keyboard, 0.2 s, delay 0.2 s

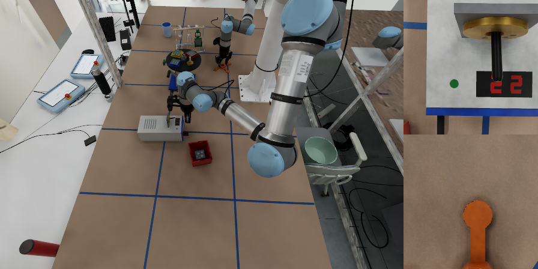R 176 1027 1336, 0 100 0, 86 0 52, 62. L -64 922 700, 0 100 0, -1 0 100, 0. Camera 1048, 1 83 55, 100 -1 0

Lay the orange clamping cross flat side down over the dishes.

R> x55 L> x1
